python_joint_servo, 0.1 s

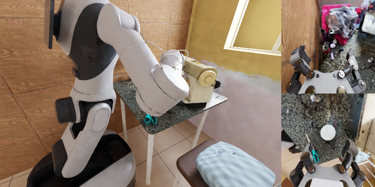R joints -99 -29 88 -131 -35 -19 70, 293 -239 107, 23 32 -92, 83 -56 1, 100. L joints 89 -85 -92 -126 77 -7 -63, 456 227 188, 80 -16 -58, -18 -98 3, 121. Camera -239 -666 467, 55 68 -48, 78 -63 1
right.servo_j([-1.727, -0.507, 1.536, -2.281, -0.618, -0.329, 1.225])
right.gripper.move(0.100)
left.servo_j([1.559, -1.475, -1.607, -2.205, 1.343, -0.118, -1.108])
left.gripper.move(0.121)

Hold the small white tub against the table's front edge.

right.servo_j([-1.663, -0.483, 1.457, -2.253, -0.621, -0.326, 1.223])
